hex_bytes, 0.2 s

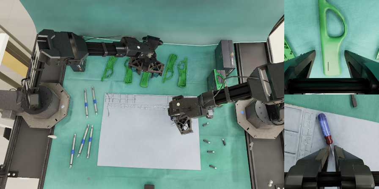R 182 868 199, 34 94 6, 18 0 -98, 5. L 14 877 413, -1 100 0, 96 1 -26, 50. Camera 890, 0 94 33, 100 0 0

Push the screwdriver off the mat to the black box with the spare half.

82E7FA7E6800800800ECC8028037FC8008008003EB
